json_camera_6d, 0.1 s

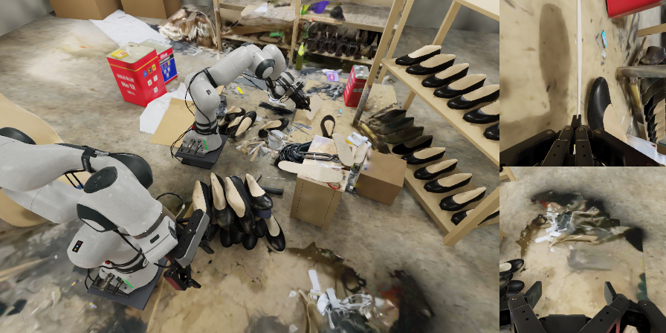R -114 265 712, 48 69 54, -27 70 -66, 89. L 412 -392 1920, 72 63 29, 58 -31 -76, 2. Camera 1233, 0 -67 -74
{"right": {"position": [-0.114, 0.265, 0.712], "rotation": [0.835, -0.176, -0.522, -0.265, 0.702, -0.660], "gripper": 0.089}, "left": {"position": [0.412, -0.392, 1.920], "rotation": [0.386, -0.711, 0.587, 0.577, -0.311, -0.755], "gripper": 0.002}}

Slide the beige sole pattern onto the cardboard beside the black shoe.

{"right": {"position": [-0.114, 0.265, 0.712], "rotation": [0.835, -0.176, -0.522, -0.265, 0.702, -0.661], "gripper": 0.089}, "left": {"position": [0.412, -0.387, 1.928], "rotation": [0.382, -0.713, 0.588, 0.577, -0.313, -0.754], "gripper": 0.000}}
